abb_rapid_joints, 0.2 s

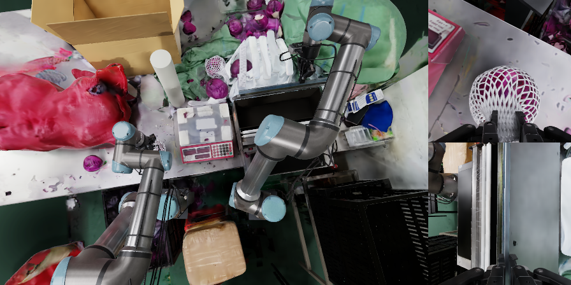R joints 72 -55 41 -48 -104 65, 580 -371 344, -51 -9 -86, 85 14 -51, 8. L joints 88 -114 135 -110 -90 -37, 295 371 157, 0 1 -100, -57 82 1, 26. Camera 91 30 1216, 21 0 -98, 1 -100 0
T_ROB_R: MoveAbsJ [71.6,-55.3,41.1,-47.9,-104.0,65.5], vmax, fine, tool0;
T_ROB_R: g_MoveTo 8.0;
T_ROB_L: MoveAbsJ [87.9,-114.4,135.1,-110.5,-89.9,-37.0], vmax, fine, tool0;
T_ROB_L: g_MoveTo 25.6;

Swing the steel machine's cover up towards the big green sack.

T_ROB_R: MoveAbsJ [71.8,-54.4,39.3,-47.1,-103.9,65.6], vmax, fine, tool0;
T_ROB_R: g_MoveTo 0.3;
T_ROB_L: g_MoveTo 0.0;
